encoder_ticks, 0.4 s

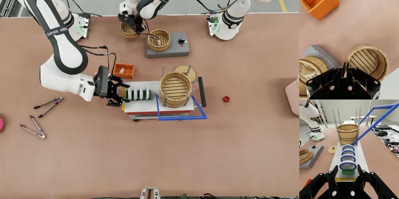R joints 31 20 -5 -114 78 129 -121, 531 -88 213, -3 81 -59, 100 3 -1, 74. L joints -55 30 -32 -118 25 141 -61, 38 -65 77, -2 -1 -100, -66 -75 2, 8. Camera 829 27 933, -35 -2 -94, 0 100 -2
2402,2279,1992,754,2939,3518,671,74,1422,2394,1686,710,2329,3653,1349,8

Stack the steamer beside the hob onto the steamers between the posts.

2402,2276,1991,753,2937,3518,672,74,1484,2267,1660,654,2238,3612,1343,0
